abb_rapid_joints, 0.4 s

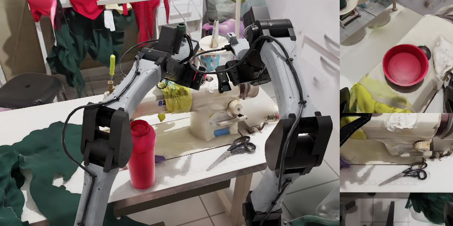R joints -12 76 99 -84 -6 -11, 272 -268 314, 49 1 -87, 1 -100 0, 98. L joints -42 126 130 -42 5 4, 437 -187 260, 52 -59 -61, -75 -66 0, 98. Camera -459 171 888, 74 -25 -63, -32 -95 0
T_ROB_R: MoveAbsJ [-12.0,76.1,99.3,-84.5,-6.4,-11.1], vmax, fine, tool0;
T_ROB_R: g_MoveTo 98.2;
T_ROB_L: MoveAbsJ [-42.2,125.8,130.3,-42.3,5.2,4.2], vmax, fine, tool0;
T_ROB_L: g_MoveTo 98.2;

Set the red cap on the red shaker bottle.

T_ROB_L: MoveAbsJ [-42.4,126.2,131.0,-41.8,5.9,4.5], vmax, fine, tool0;
